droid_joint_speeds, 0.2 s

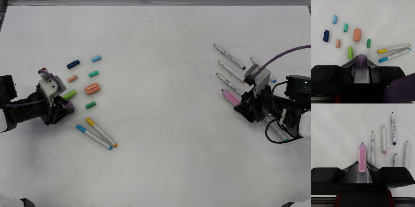R joints -6 97 36 10 -40 -38, 350 -248 25, 55 59 -59, 72 -70 -2, 22. L joints 14 100 38 2 53 51, 339 270 26, 50 -69 -53, -80 -60 2, 25. Camera 4 1 802, 41 1 -91, 1 -100 -1

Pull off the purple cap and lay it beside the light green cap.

[0.00, 0.01, 0.01, -0.01, 0.00, 0.00, 1.00, 0.01, 0.00, 0.01, -0.02, 0.00, 0.01, 1.00]
